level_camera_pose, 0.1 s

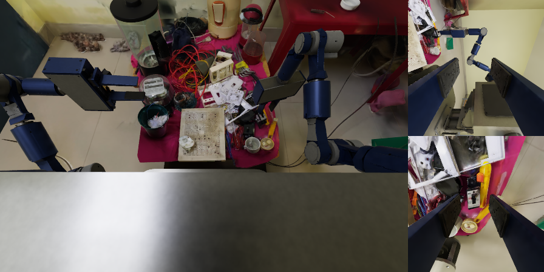R 251 619 399, 0 100 0, 96 0 27, 43. L -176 365 297, 100 3 -1, 3 -100 -1, 50. Base. Head 0 66. Camera 723, 0 91 41, 100 0 0
R563655350500600500596500527043 L456591324600503499503400499050 B500500500 E500500

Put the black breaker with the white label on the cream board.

R562658349500600499596500528041
